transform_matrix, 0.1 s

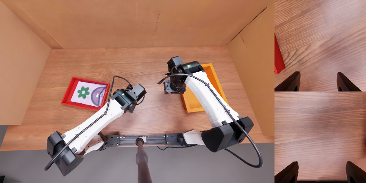R 274 -171 184, -1 0 -100, 0 -100 0, 55. L 211 101 158, 22 15 -96, -40 -89 -23, 43. Camera 63 32 796, 33 -1 -94, -2 -100 0
right matrix: 1.000 0.002 -0.006 0.274 0.002 -1.000 0.003 -0.171 -0.006 -0.003 -1.000 0.184; gripper: 0.055
left matrix: 0.889 -0.403 0.217 0.211 -0.438 -0.886 0.148 0.101 0.133 -0.227 -0.965 0.158; gripper: 0.043

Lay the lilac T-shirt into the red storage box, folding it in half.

right matrix: 1.000 0.002 -0.006 0.274 0.002 -1.000 0.002 -0.171 -0.006 -0.002 -1.000 0.184; gripper: 0.056
left matrix: 0.848 -0.492 0.197 0.200 -0.506 -0.863 0.020 0.081 0.160 -0.117 -0.980 0.164; gripper: 0.049
